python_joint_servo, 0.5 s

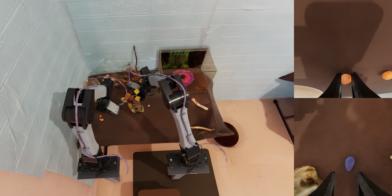R joints 23 133 92 -36 -39 -44, 392 47 18, -9 64 -76, 93 -22 -29, 26. L joints -8 109 60 -38 -20 100, 329 242 15, 9 33 -94, -96 29 1, 11. Camera -166 -25 930, 52 -1 -85, -5 -100 -2
right.servo_j([0.396, 2.328, 1.598, -0.627, -0.673, -0.775])
right.gripper.move(0.026)
left.servo_j([-0.136, 1.908, 1.046, -0.659, -0.350, 1.738])
left.gripper.move(0.011)

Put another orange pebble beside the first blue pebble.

right.servo_j([0.360, 1.927, 1.306, -0.750, -0.094, -0.774])
left.servo_j([-0.128, 1.888, 1.397, -1.052, -0.031, 1.045])
left.gripper.move(0.000)
